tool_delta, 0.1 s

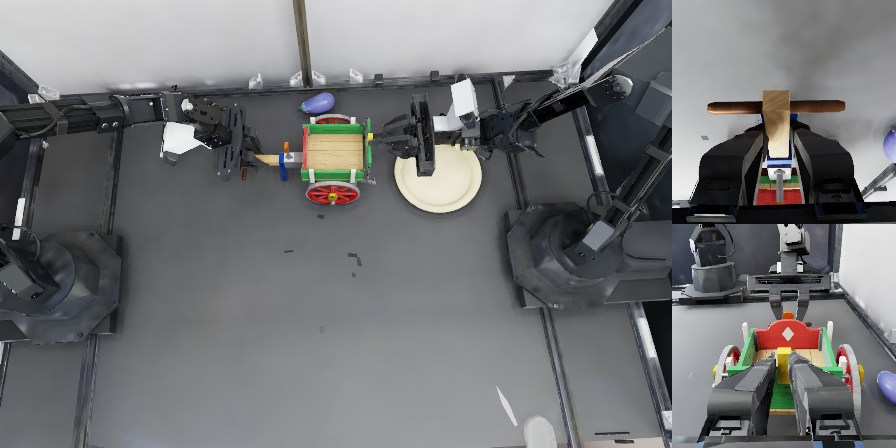R 65 668 377, -100 0 -2, -2 2 100, 9. L -153 756 378, 47 89 -1, 1 0 100, 15. Camera 810, -1 95 31, 100 1 0

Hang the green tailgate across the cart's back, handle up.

R497502503498500500491 L500500500500500500485
